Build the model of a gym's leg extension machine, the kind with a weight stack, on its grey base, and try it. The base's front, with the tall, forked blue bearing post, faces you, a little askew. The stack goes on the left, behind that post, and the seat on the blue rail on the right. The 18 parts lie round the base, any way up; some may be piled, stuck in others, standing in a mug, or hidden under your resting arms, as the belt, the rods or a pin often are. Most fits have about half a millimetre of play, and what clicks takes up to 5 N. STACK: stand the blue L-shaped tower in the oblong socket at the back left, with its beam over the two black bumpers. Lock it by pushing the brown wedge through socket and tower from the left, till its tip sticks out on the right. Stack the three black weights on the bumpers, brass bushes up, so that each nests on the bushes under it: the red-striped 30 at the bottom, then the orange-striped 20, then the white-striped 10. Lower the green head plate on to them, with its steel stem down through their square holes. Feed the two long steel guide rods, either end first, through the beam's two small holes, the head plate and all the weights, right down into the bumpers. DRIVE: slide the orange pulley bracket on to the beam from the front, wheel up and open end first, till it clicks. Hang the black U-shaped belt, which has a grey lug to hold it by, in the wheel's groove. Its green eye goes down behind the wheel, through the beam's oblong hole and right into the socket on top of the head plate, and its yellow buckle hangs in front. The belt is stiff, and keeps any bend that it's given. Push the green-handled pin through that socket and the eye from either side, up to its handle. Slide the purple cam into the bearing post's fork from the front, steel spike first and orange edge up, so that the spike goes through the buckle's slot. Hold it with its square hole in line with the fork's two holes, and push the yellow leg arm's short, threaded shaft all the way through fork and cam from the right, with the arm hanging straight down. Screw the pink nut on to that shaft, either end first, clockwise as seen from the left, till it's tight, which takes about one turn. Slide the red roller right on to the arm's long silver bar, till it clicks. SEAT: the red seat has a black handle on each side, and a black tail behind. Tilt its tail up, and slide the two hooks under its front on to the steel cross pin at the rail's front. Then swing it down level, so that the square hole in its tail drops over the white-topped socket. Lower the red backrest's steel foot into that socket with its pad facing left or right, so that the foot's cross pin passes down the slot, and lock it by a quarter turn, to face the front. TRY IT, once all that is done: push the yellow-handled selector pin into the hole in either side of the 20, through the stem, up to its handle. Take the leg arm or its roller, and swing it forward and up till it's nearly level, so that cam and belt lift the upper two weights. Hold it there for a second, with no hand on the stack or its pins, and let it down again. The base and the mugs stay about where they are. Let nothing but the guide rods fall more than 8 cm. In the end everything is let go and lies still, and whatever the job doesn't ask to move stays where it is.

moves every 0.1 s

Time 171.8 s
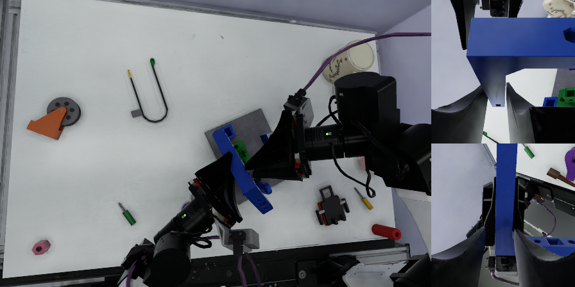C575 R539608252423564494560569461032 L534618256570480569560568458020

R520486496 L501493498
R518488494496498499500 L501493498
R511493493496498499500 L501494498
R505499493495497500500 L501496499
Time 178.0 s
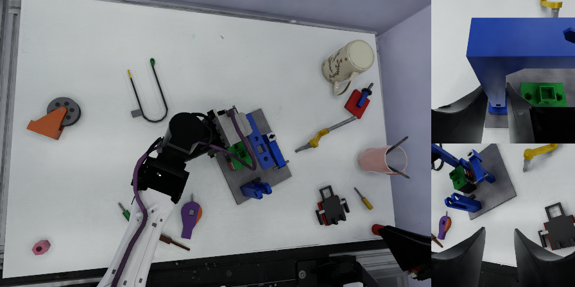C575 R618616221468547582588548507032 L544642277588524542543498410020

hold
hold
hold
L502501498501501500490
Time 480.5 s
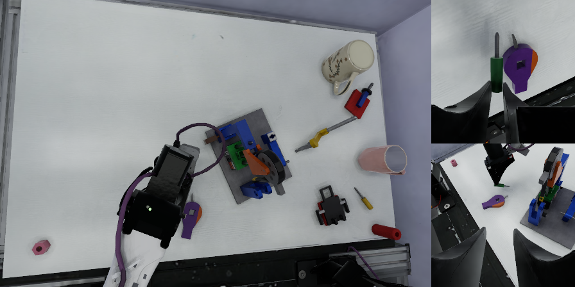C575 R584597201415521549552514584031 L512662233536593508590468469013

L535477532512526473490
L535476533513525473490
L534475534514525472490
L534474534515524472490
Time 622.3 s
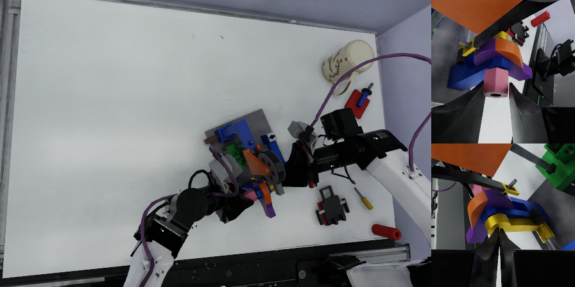C575 R567647243410535475512577562000 L554647236595517525530431435026

L501500499526500510500
L501500499526501510500
L501500499527501510500
L501500499527501510500
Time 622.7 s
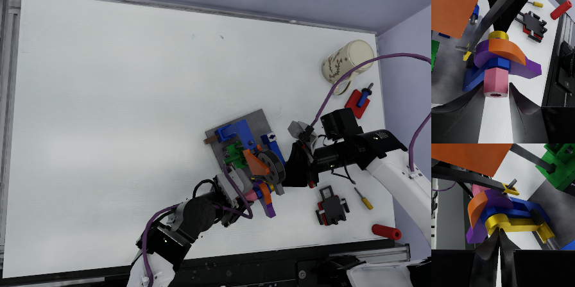C575 R567647243410535475512577562000 L554647236593521530537452421026

L501500499527501511500
L501500499527501511500
L501500499526501511500
L501500499526502510500
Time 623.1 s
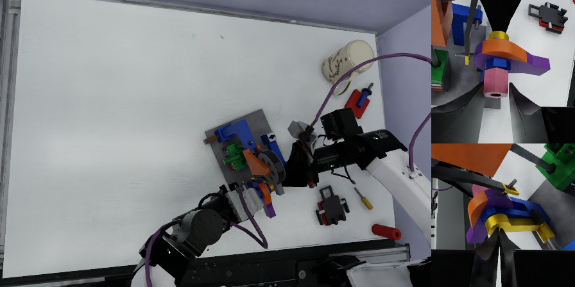C575 R567647243410535475512577562000 L554647236590524536541477412026

L501500499526502510500
L501500499527502510500
L501500499527501510500
L501500499526501511500
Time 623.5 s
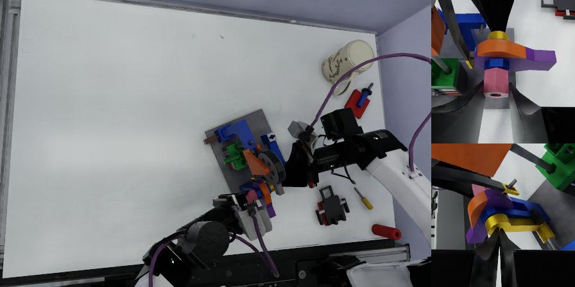C575 R567647243410535475512577562000 L554647236588524541541504409026

L501501499526501510500
L501501499526501510500
L501501499526501510500
L501501499526501510500
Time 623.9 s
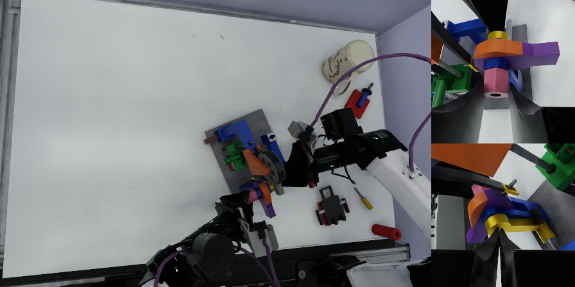C575 R567647243410535475512577562000 L554647236585523547539531413026

L501501499526501510500
L501501499526501510500
L502501499526501510500
L502501499526501510500
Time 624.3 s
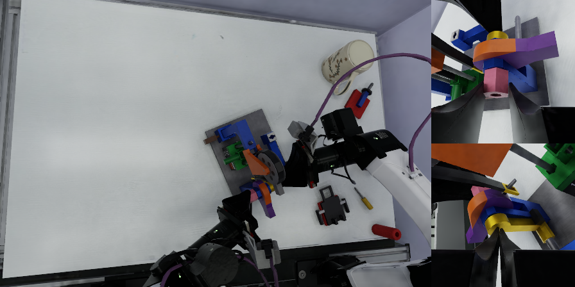C575 R567647243410535475512577562000 L554647235583521552534556424026

L502501499526501510500
L501501499525501510500
L501501499525501510500
L502501499526501510500
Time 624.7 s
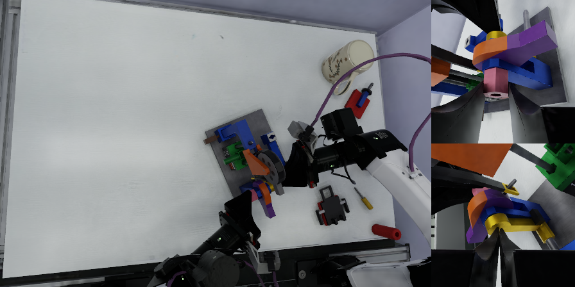C575 R567647243410535475512577562000 L554647235581518557526576440026

L502501499526501509500
L502501499526502510500
L502501498526503510500
L503501497525503511500
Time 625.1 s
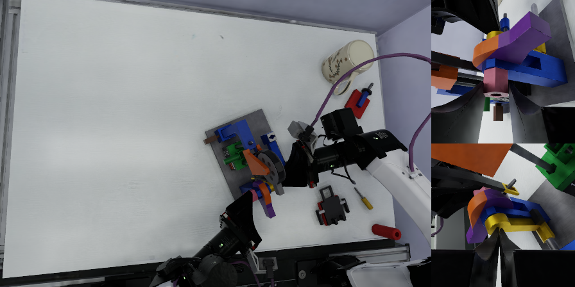C575 R567647243410535475512577562000 L554647235579512560518589459026

L503501498525503511500
L503501498522503510500
L503500497519503509500
L503500497513503506500
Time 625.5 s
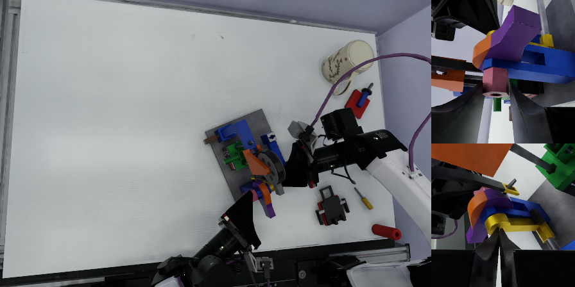C575 R567647243410535475512577562000 L554648236578508562511596474028

L503500497509503505500
L503500496507503503500
L503500496506503503500
L503500496505503502500
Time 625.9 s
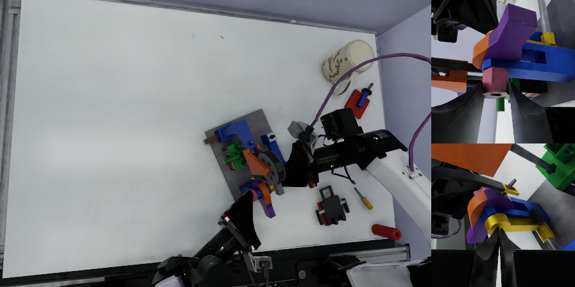C575 R567647243410535475512577562000 L554648236578507562509597478028

L503500496504503502500
L503500497502503501500
L503500497501503500490
L503500497
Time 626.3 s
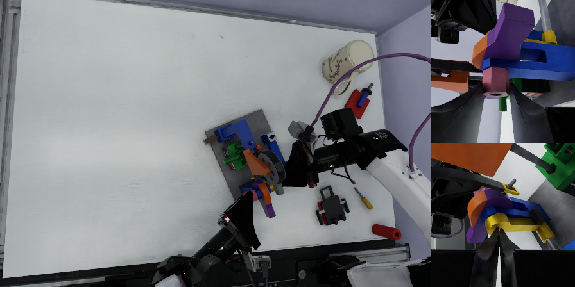C575 R567647243410535475512577562000 L554648236578506562507598481028

L503500497500502500504
L503500497
L502500498499502500490
L502500498
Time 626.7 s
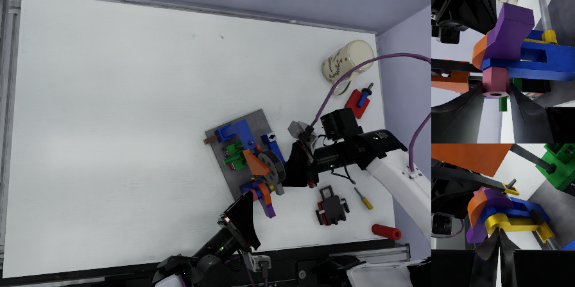C575 R567647243410535475512577562000 L554648236578506562507598482028

L502500498499502499504
L502500498
L502500498
L502500498499502499490
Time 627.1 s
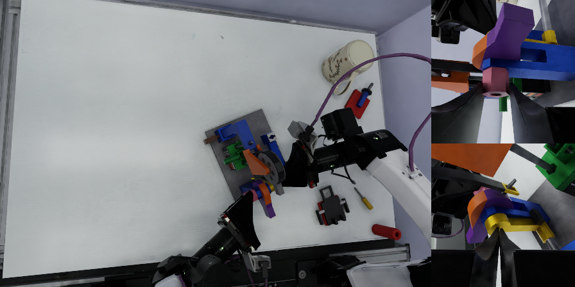C575 R567647243410535475512577562000 L554648236578506562507598482028

L503500497
L502500498499501499504
L502500498
L501500499499501499490
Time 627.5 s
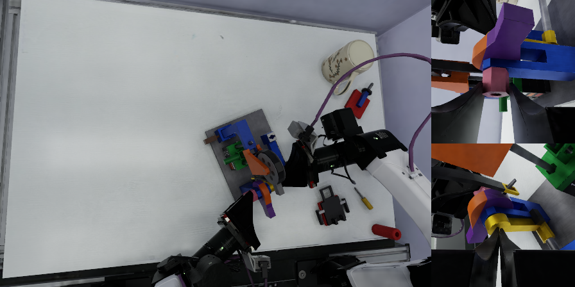C575 R567647243410535475512577562000 L554648236578506562507598482028

hold
L501500499499501500528
L501500499499501500528
L500500500499500499523
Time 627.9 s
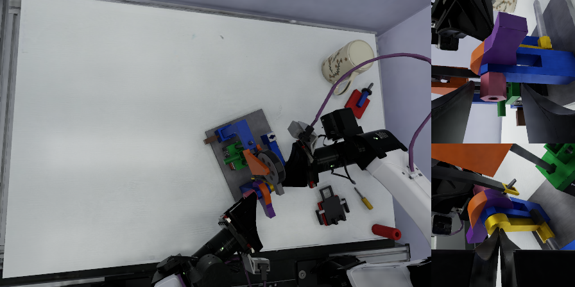C575 R567647243410535475512577562000 L556648234581507558505598481055

L496499504499496499500
L495497506497495497500
L495497506494495496500
L496496505489496494500
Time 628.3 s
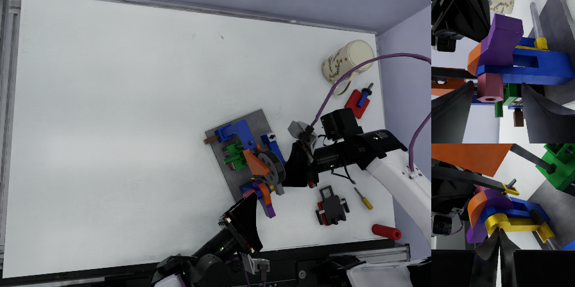C575 R567647243410535475512577562000 L556649234581509557505598478055

L496494505485496492500
L497492505484497490500
L498495506483497491500
L499497507485497492500
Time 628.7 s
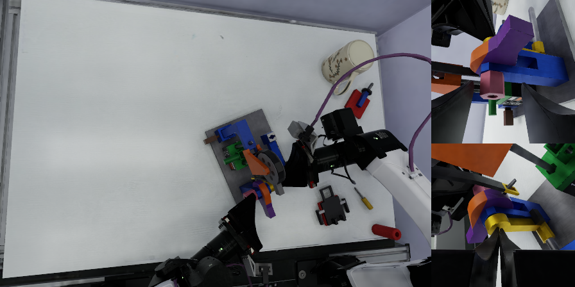C575 R567647243410535475512577562000 L555648233582511556511593466055

L499497508488496494500
L501494508492496494500
L501491509496496495500
L502488509498497495500
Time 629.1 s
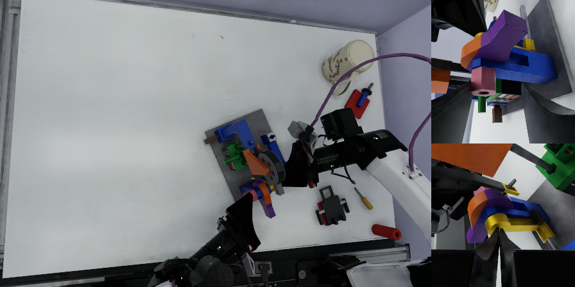C575 R567647243410535475512577562000 L555650232582514556512590459055

L502488509499497495500
L502488509499497495500
L502488508500497496500
L501490506500498497500
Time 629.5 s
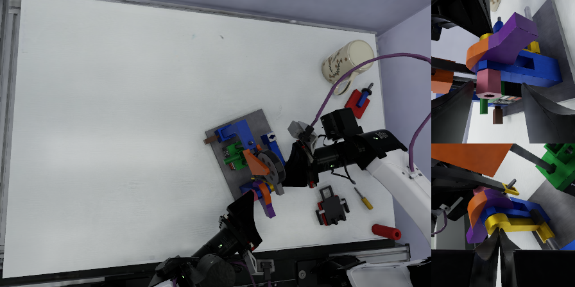C575 R567647243410535475512577562000 L555648234581513557515589458055

L500494504
L499498502
hold
hold
hold
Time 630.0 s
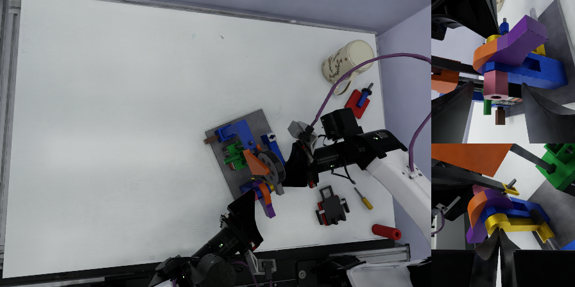C575 R567647243410535475512577562000 L555647235581512557517589458055

L500501500501499500466
L500501500500500500466
L500501500500500500476
hold
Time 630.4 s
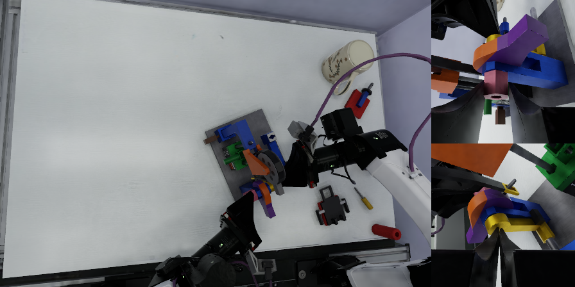C575 R567647243410535475512577562000 L555647235581512558517589458026

hold
L500500500501500500495
L500500500501500500505
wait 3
L500500500497499499500
L499500501493499497500
L499500502487498495500
L498500502480498492500
L498500502475499490500
L498501502473499489500
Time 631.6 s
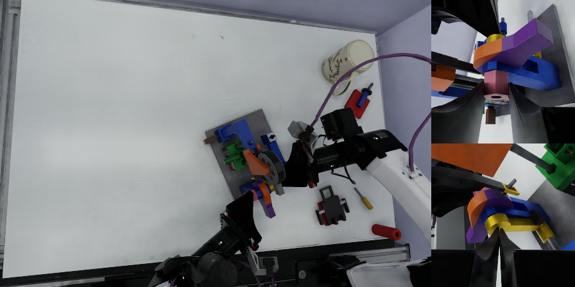C575 R567647243410535475512577562000 L555647235581514556523581446026

L498501502474499490500
L499501501476499491500
L499502501480499493500
L499502501484499495500
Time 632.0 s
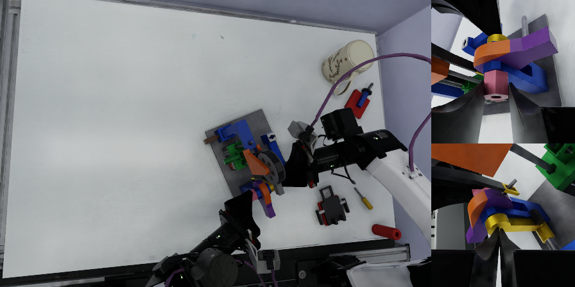C575 R567647243410535475512577562000 L555647235582517554530567432026

L499502501488500497500
L499502501492500499500
L499502501494500500500
L499502501496500500500
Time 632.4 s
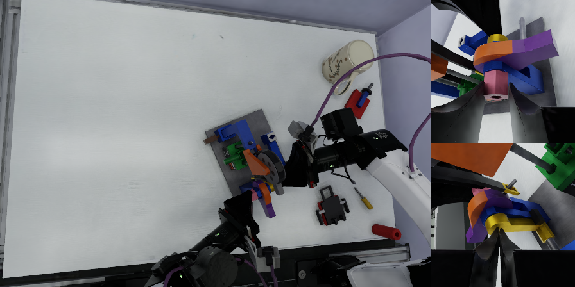C575 R567647243410535475512577562000 L555647235583518553532562428026

L498502501496500501500
L498502501497499501500
L499502501
L499502500
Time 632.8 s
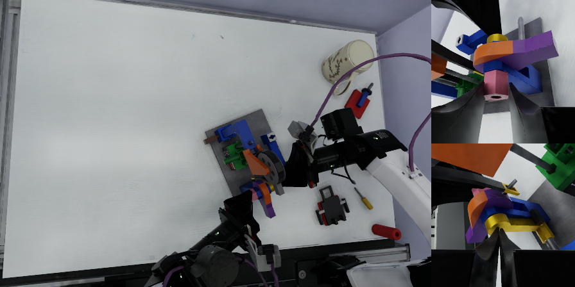C575 R567647243410535475512577562000 L555647235583520552532560426026

L498502500
L499502500
L499502500
L499502500
L499502500
L499502500504500502500
L499502499508500504500
L500502499513500506500
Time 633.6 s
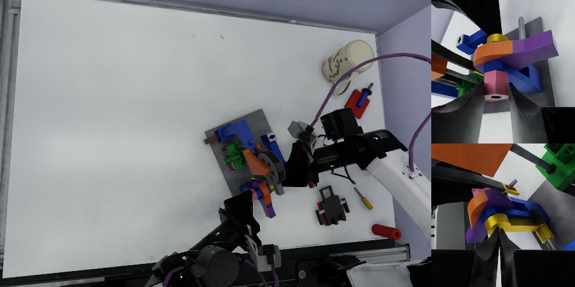C575 R567647243410535475512577562000 L555647235583520553531561427026

L500502499517500508500
L499502499517500507500
L499502499515500505500
L499502499511501503500
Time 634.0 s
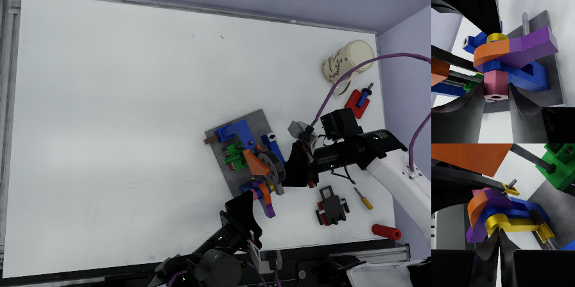C575 R567647243410535475512577562000 L555647235581519556528571435026

L499502499508501502500
L499502499506501501500
L500502499505501501500
L500502499505501501500
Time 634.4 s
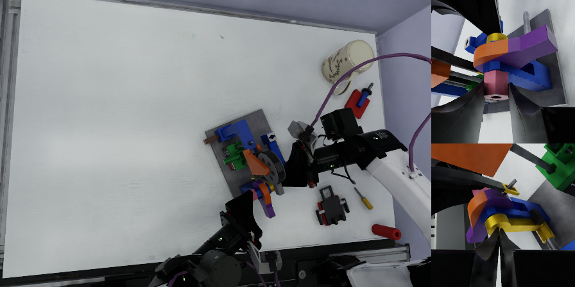C575 R567647243410535475512577562000 L555647235581519556527572437026

L500502499505501500500
L499502499504501500500
L500502499504501500500
L499502499504501500500
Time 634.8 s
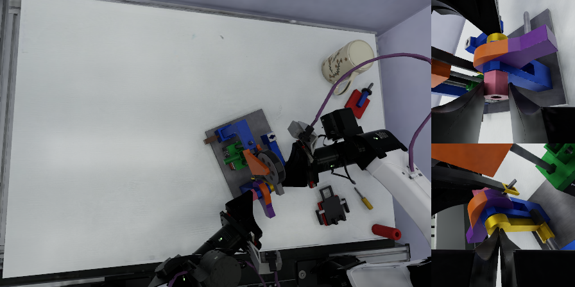C575 R567647243410535475512577562000 L555647235581518556527573437026

L500502499504501500500
L500502499504501500500
L499502499504501500500
L499502499504501500500
R507500504 L500501500502500500528
R514500507 L500500501500500500528
R519500509 L500500501500500500522
